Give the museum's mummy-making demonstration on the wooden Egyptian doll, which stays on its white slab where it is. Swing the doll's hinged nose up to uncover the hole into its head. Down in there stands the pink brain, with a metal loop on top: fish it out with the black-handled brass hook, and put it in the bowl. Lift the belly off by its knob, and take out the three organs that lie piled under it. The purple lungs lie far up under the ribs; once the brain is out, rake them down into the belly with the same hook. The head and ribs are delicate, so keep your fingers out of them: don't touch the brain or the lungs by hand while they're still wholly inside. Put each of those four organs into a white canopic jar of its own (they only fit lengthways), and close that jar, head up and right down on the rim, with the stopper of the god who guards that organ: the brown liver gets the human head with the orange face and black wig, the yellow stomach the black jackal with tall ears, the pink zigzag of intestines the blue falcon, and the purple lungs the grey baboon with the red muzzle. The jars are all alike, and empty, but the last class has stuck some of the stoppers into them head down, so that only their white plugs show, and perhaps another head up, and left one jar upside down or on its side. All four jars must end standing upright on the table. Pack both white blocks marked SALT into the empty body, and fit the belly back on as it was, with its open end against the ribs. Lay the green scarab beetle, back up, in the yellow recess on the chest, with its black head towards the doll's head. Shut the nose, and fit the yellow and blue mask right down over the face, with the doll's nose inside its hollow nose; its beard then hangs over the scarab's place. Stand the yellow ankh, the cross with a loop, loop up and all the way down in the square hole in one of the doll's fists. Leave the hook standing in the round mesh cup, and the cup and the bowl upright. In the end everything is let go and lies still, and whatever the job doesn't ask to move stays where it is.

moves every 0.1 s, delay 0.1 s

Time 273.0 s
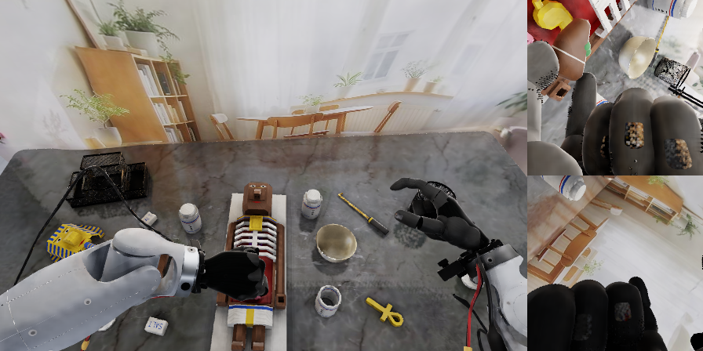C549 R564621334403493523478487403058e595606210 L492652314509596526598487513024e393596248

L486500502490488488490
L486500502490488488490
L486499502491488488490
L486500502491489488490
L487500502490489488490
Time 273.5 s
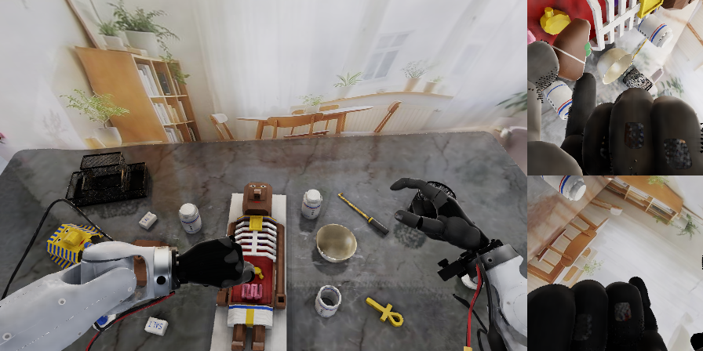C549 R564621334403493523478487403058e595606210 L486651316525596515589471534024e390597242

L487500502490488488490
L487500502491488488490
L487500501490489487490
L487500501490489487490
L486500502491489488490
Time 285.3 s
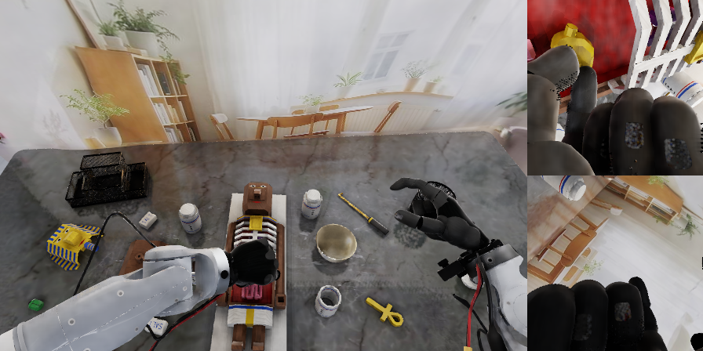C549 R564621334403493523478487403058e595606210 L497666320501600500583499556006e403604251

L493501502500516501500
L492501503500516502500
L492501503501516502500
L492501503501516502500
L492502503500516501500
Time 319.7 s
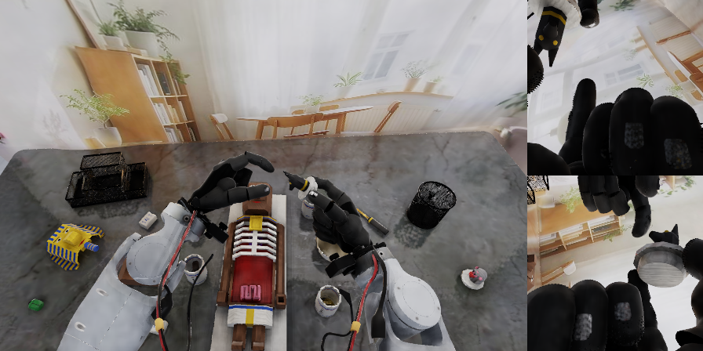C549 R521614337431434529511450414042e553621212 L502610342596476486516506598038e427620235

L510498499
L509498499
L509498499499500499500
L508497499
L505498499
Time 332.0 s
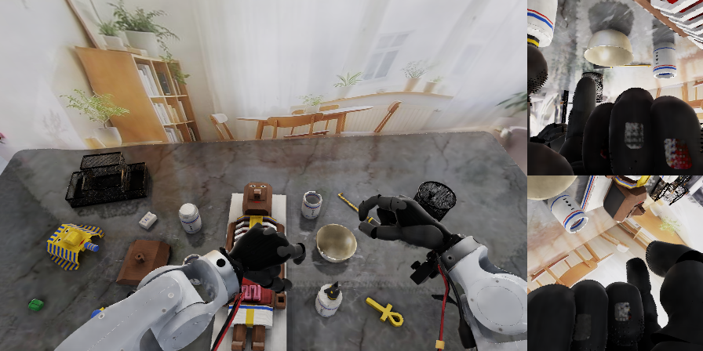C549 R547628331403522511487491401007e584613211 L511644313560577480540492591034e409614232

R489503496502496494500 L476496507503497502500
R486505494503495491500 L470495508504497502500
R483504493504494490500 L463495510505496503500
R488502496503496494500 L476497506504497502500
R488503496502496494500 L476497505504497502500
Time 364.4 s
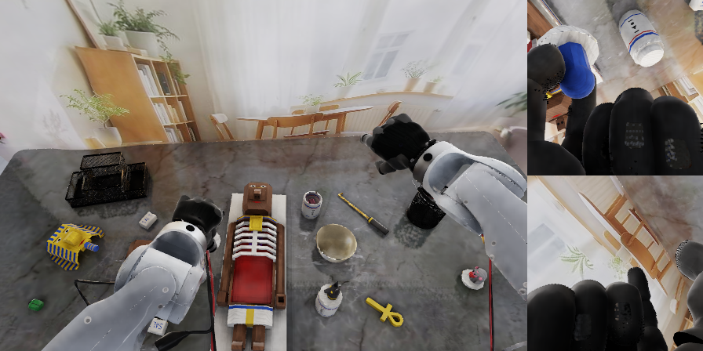C549 R564620371488590541526543413037e604596244 L472646333524597505481500598019e413615232

L533498520501507500490
L520498513500505500490
L520498513500504500490
L527500516500505500490
L534499519501507499490
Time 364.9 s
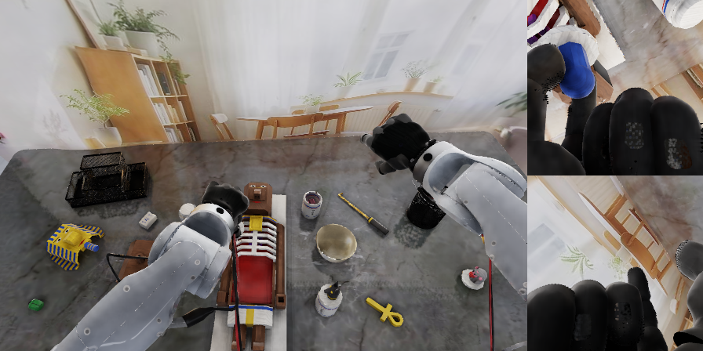C549 R564620371488590541526543413037e604596244 L486645342525597502491500600019e422616243

L533498520501507500490
L532499520500506500490
L533498520500506500490
L533499520501506500490
L533498520501507500490
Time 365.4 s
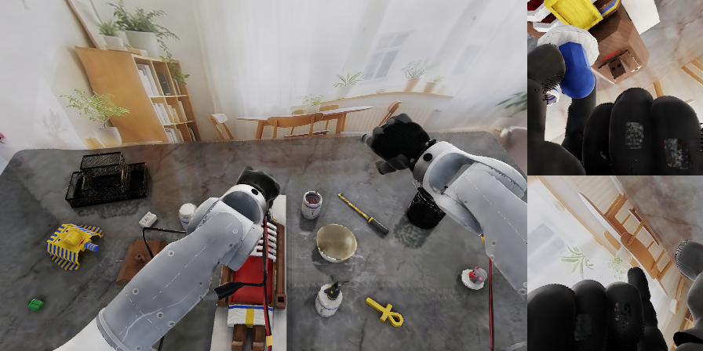C549 R564620371488590541526543413037e604596244 L501645350525597499501500600019e432615253

L533499520500507500490
L532498521500506500490
L532499520500506501490
L532499519501507501490
L519498512501504500490
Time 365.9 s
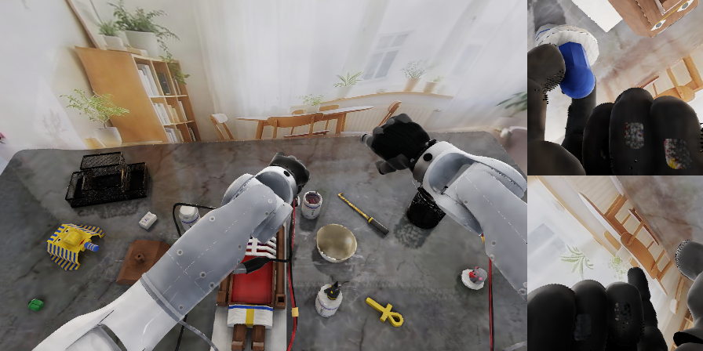C549 R564620371488590541526543413037e604596244 L517645360525597497512500599019e444610264

L516500511500503500490
L519502512500504500490
L521499513500504500490
L516500510500503500490
L511500508
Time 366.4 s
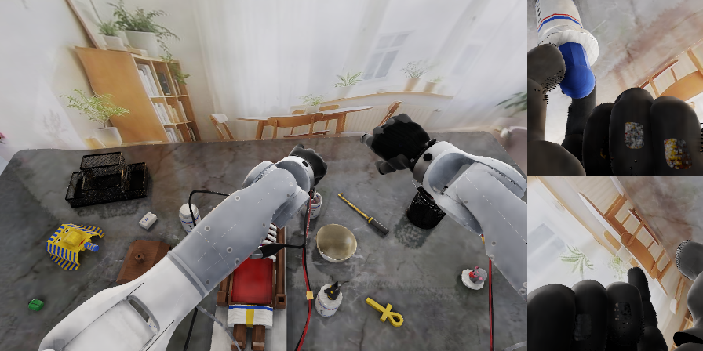C549 R564620371488590541526543413037e604596244 L528646366525597495520500598019e453604271

L508503506500502500490
L506505504
L504506503
L504505503
L504504503501501501490
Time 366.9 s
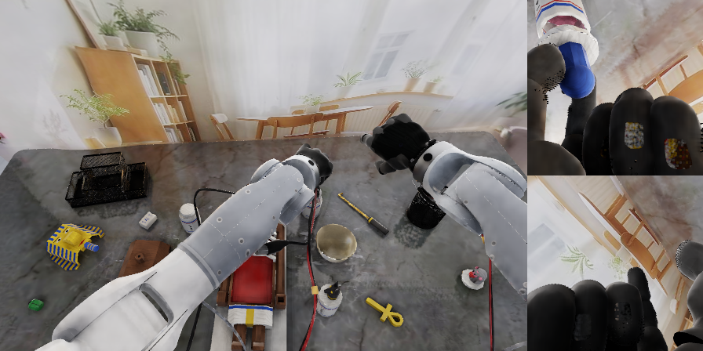C549 R564620371488590541526543413037e604596244 L531648368525597494522500597019e457601273

L504504503
L503504503
L502501502
hold
L500498501
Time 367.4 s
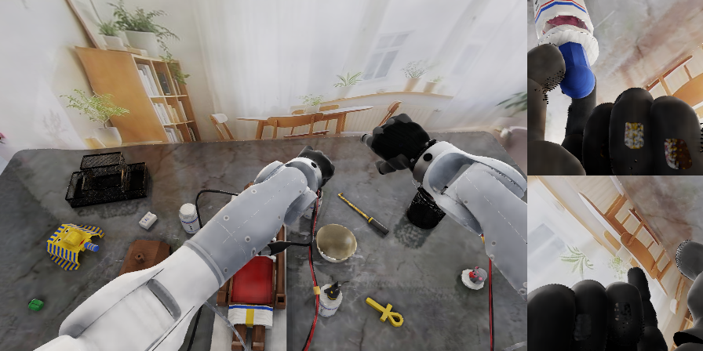C549 R564620371488590541526543413037e604596244 L533650369524597494523500597019e459599273

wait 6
L501502502
L502505503
L501505502
L500505501
L500506500
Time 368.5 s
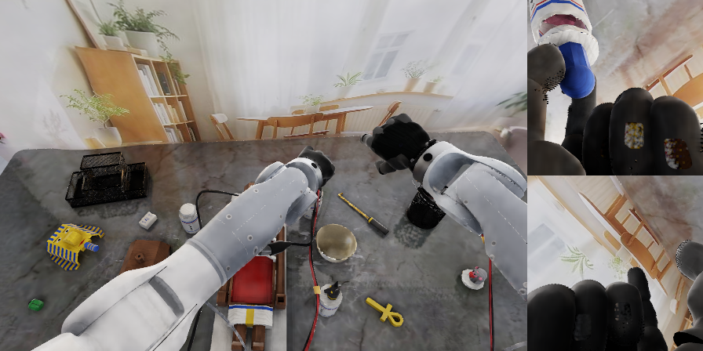C549 R564620371488590541526543413037e604596244 L533651370524597495523500597019e460598274

L501506499
L501506499
L501508499
L500506500
L500503500
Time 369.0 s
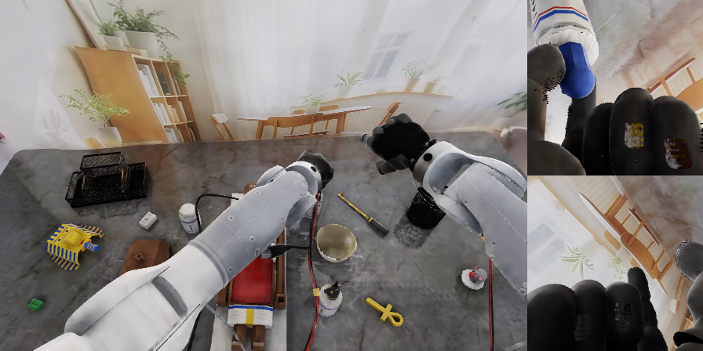C549 R564620371488590541526543413037e604596244 L533654370524597495523500597019e461598274

hold
hold
hold
L501501499500500499522
L500500500500500499522
L500501499499500500515
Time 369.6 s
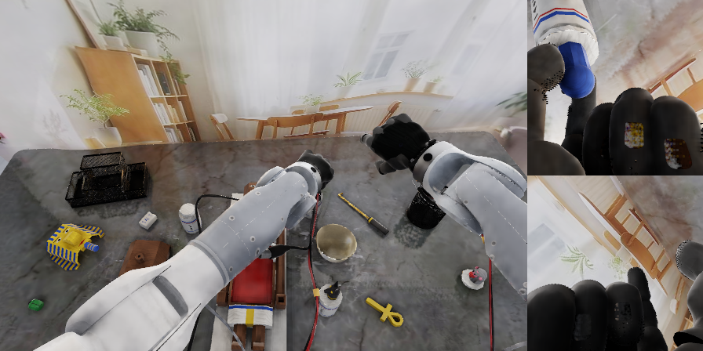C549 R564620371488590541526543413037e604596244 L533654370524597495523499597026e461598274

hold
hold
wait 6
L499490501
L498479501
L490476501501499500527
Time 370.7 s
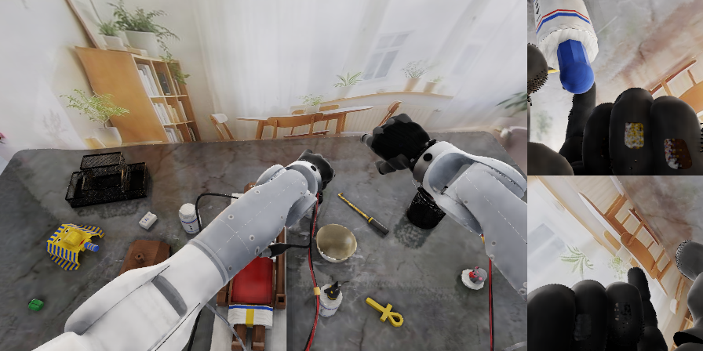C549 R564620371488590541526543413037e604596244 L533654370524597493523501597034e461598274

L482480499501499501527
L471491496501498502513
L466496495501497502500
L465500494501497503500
L466499494501497503500
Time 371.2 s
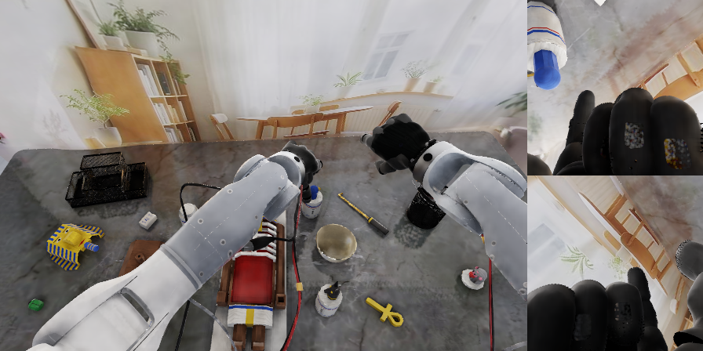C549 R564620371488590541526543413037e604596244 L521646369521598495520501598060e450603272

L465499494501497503500
L463500495501497503500
L477500497
L478500496500498502500
L471499494500497502500
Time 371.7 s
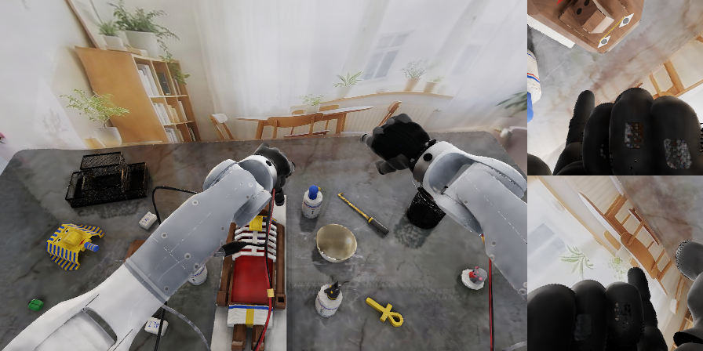C549 R564620371488590541526543413037e604596244 L505646367516599497515501599060e439607267

L462501495501496503500
L477501496
L477500496501498502500
L470499495501498502500
L461501495500497503500
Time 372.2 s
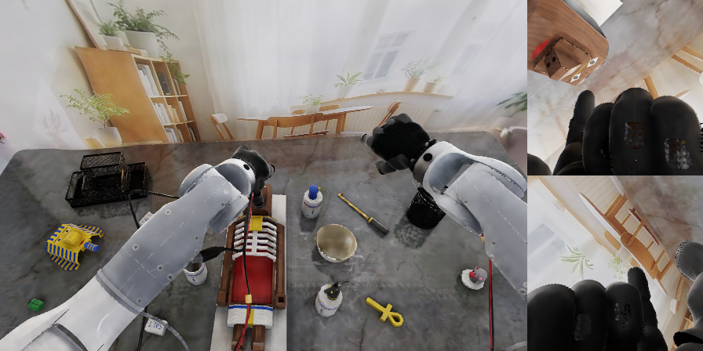C549 R564620371488590541526543413037e604596244 L491646365513599498510500599060e430609263

L477501495500498502500
L478500496500498502500
L471500495501497503500
L461500494501496504500
L477500495
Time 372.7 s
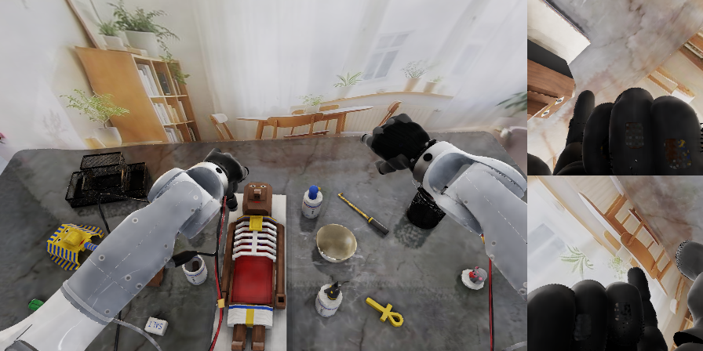C549 R564620371488590541526543413037e604596244 L476646362508600499506500600060e422609259

L478500496500498502500
L472500495500498502500
L465501495500497503500
L476501496
L482503496501498502500
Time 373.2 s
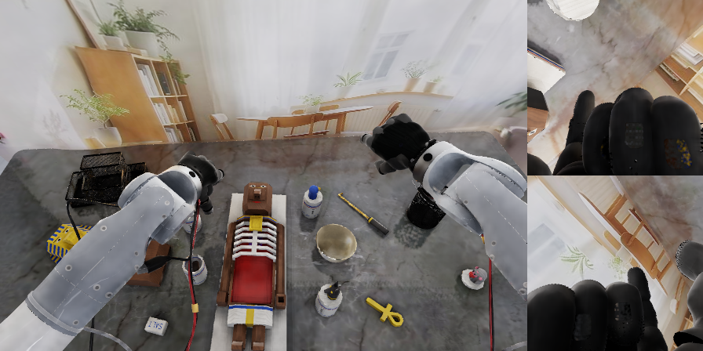C549 R564620371488590541526543413037e604596244 L462646361504600500501500600060e414609254

L484504496
L485505497500499501500
L488504498500499501500
L490503498
L491503498500499501500
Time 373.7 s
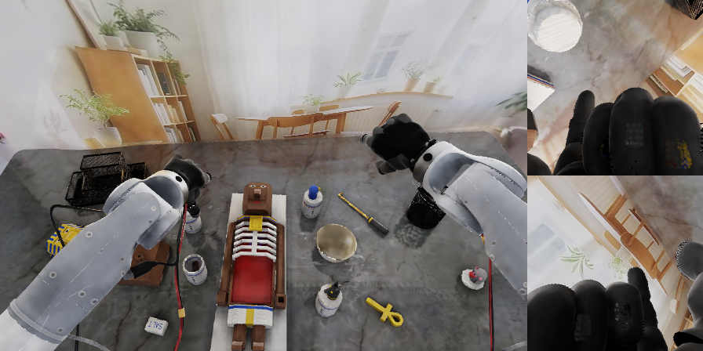C549 R564620371488590541526543413037e604596244 L456647359502600500499500600060e411608252

L492502498
L493503498
L493503498501499501500
L494502498
L497501499
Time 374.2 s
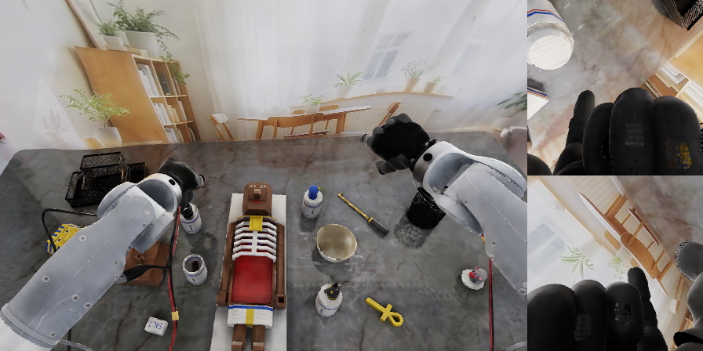C549 R564620371488590541526543413037e604596244 L452649359500600500498500600060e409608250

hold
hold
hold
L500507499
L500513499
L500516498
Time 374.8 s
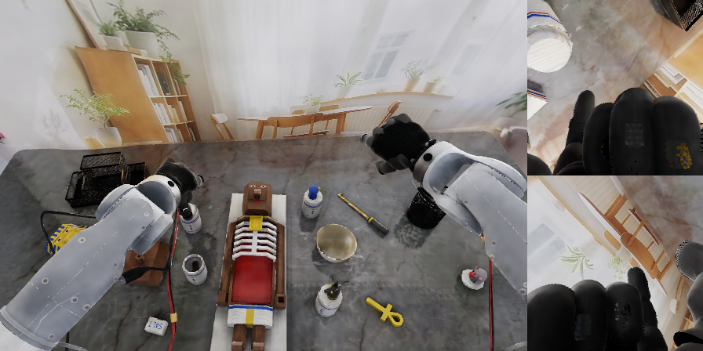C549 R564620371488590541526543413038e604596244 L451650359500600501497499600060e409608250

L501514498499500501493
L501511499499500501493
L501509499
L501507500
L500508499
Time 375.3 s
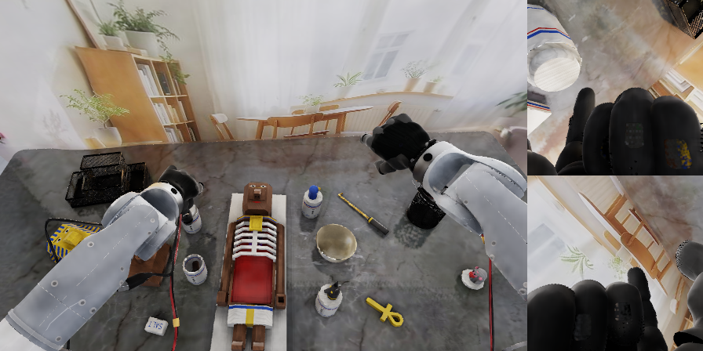C549 R564620371488590541526543413038e604596244 L451655359500600501497499600055e410609249

L501509499
L501508499
L501504499
L501502499
hold
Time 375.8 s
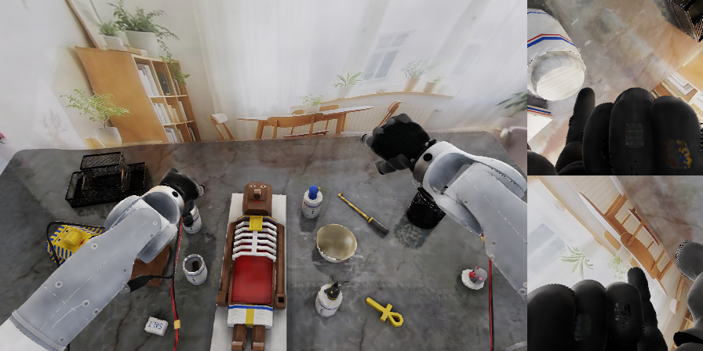C549 R564620371488590541526543413038e604596244 L451658359500600500497499600055e410609249

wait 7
L500500500500500500467
L500500500500500500467
L500500500500500500484
L500500500500500500484
L500500500500500500484
hold
hold
hold
hold
L500489500
L500478500
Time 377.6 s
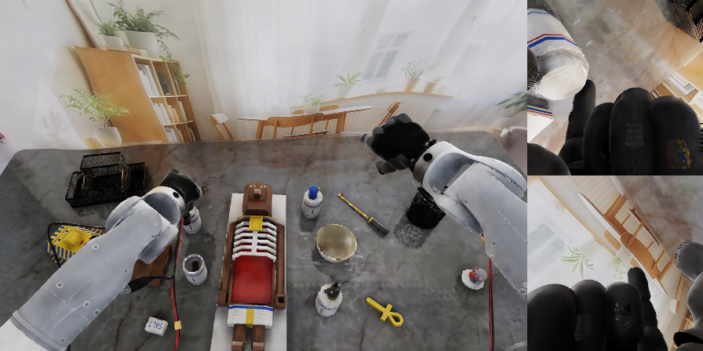C549 R564620371488590541526543413038e604596244 L451658359499600500497500600040e410610249

L500470501
L499468503
L499469502
L499468503
L500479503
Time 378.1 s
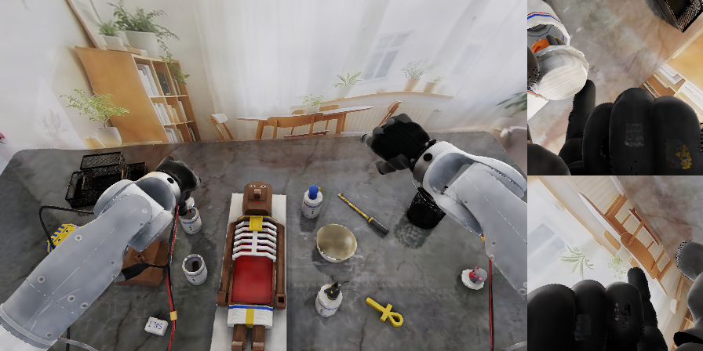C549 R564620371488590541526543413038e604596244 L451646358499600499497501600040e408608250

L500490502
L499497500
L499498501
L499498501
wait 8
R487497493499497504500 L500499500
R474495486497494508500 L501497499
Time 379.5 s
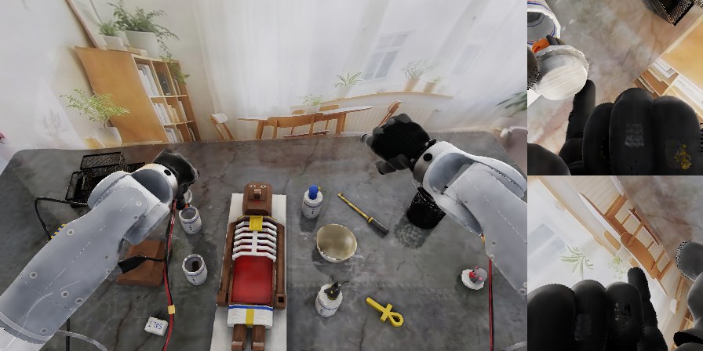C549 R563620370487590541526543413038e604596244 L451642358499600500497500600040e408607251

R468495482497493510500 L501496500
R481497489498496506500 L501497500
R480498489498496506500 L500498500
R473496486497494509500 L500497500
R467495482497493510500 L500496499499500499490
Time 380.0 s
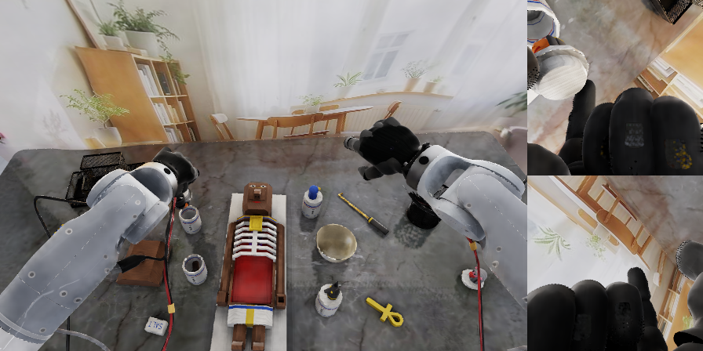C549 R551618363471589534528542414038e604598242 L451641358499600500497500600040e408607251

R480497489498496506500 L501497500
R479497489498496506500 L501497499499499497490
R473496485497494509500 L502497497497499494490
R467495481497493510500 L503497497497499493490
R480497489498496506500 L502498498498499496490
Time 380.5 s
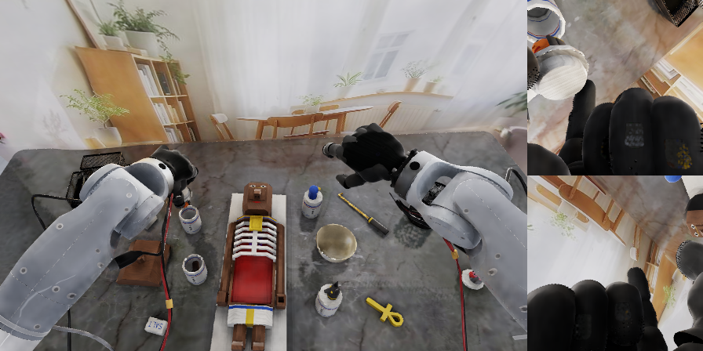C549 R539616357457586527530542414038e602600241 L451639358504600497497503600040e407607251

R479497489498496506500 L503499497497499494490
R472496485497494509500 L504498495495499490490
R466496481497492510500 L503497495495498489490
R479498488498495506500 L501499497497498494490
R479498488498496507500 L502499496496499494490
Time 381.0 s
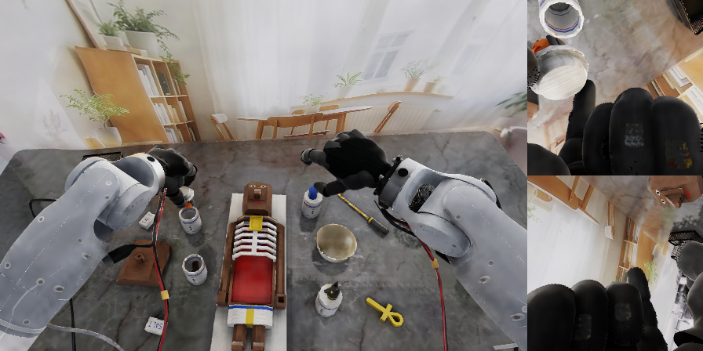C549 R526614350443580519532543416038e600602240 L453638356519598491495510599040e408607251

R472496485497494509500 L505499495495499490490
R465496481496493510500 L503498495495498489490
R478497488498496506500 L501501497496498494490
R478497488498495507500 L501500497496498494490
R473496485497494509500 L504499495495498491490
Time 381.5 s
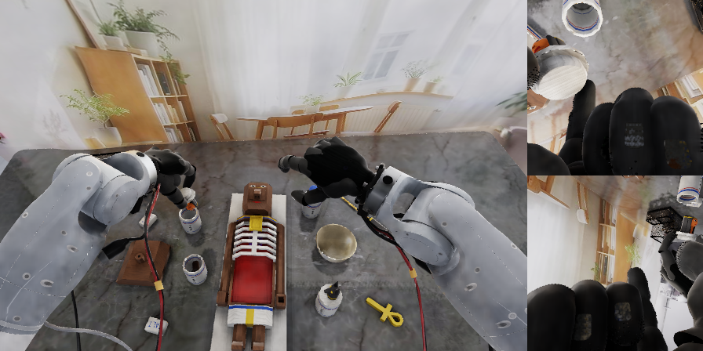C549 R514612343432572510534543417038e596605239 L454636354533593484495518598040e408608250

R467496481496493510500 L502498495494498489490
R478498488498496506500 L501501497496499493490
R478498488498496506500 L500501497496498494490
R472497485497494509500 L504500495495498491490
R466497482497493510500 L503499495494498489490
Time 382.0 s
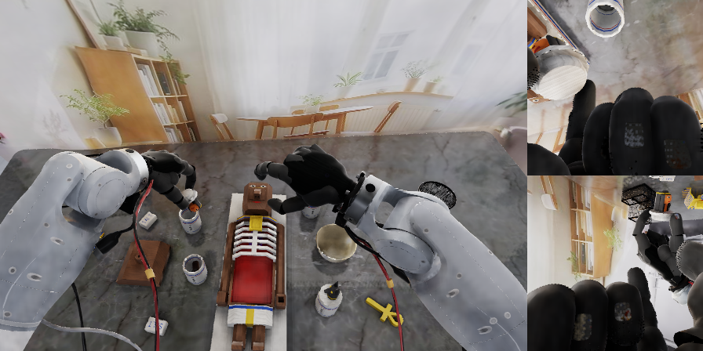C549 R501610336422563500536544418038e591609239 L456635352547585478496527596040e409609250

R466504486497495507500 L503499494493498488490
R465510489498496505500 L503499494493497488490
R471510492499498504500 L502500495494497490490
R484505496 L503500494493497488490
R495502499 L505499493492497485490
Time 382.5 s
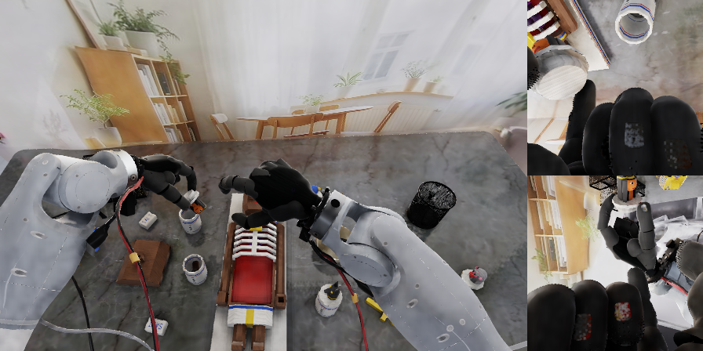C549 R487612330416554493537546419038e584613239 L458633349564571471500538593040e411610249

L504499492491497484490
L504499492490497483490
L504499492490496483490
L504499492491496484490
L505499492491497484490
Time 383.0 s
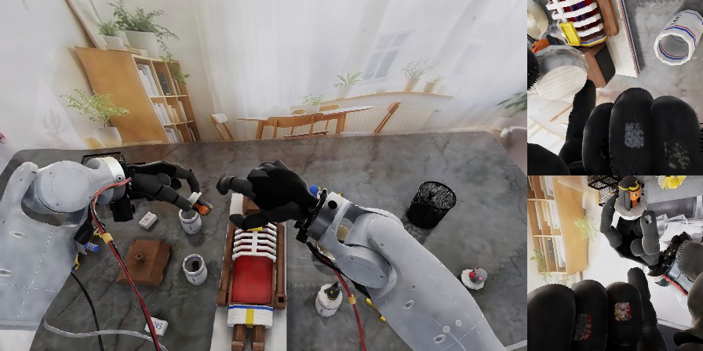C549 R486613330416554493536546419038e583613239 L461631345583544466509550586040e414612247

L505499492490497484490
L505499492490497484490
L505499492490496483490
L505500492490496483490
L505500491490497483490
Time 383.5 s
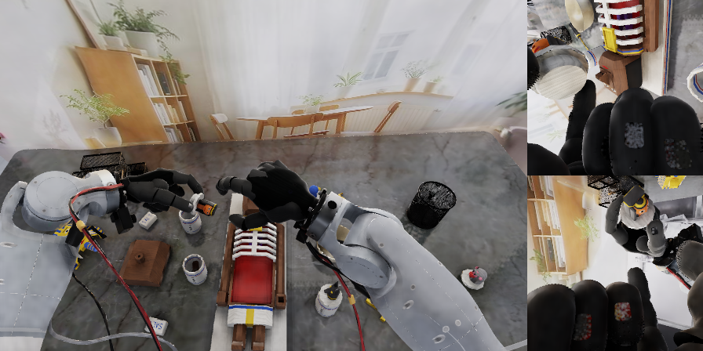C549 R486613330416554492536546419038e583613239 L464629341593512466521559578040e418615245

L505499491490497484490
L505499491491497484490
L506499491491497483490
L506500491490497483490
L506500491490497484490
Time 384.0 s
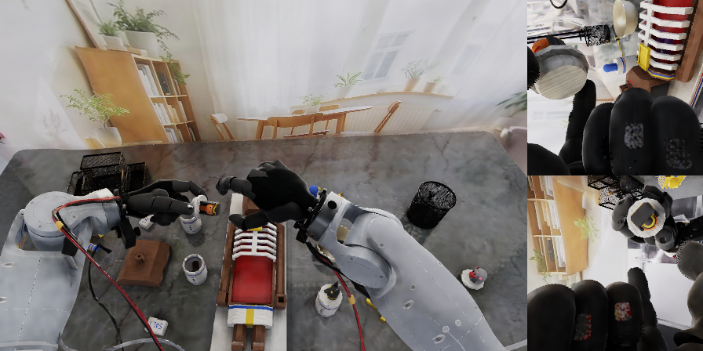C549 R486613330416554492536546419038e583613239 L467626337593479471536561570040e424617241

L506500491490497484490
L506499491490497483490
L506500491490497483490
L506500492491497485490
L506500493492498487490
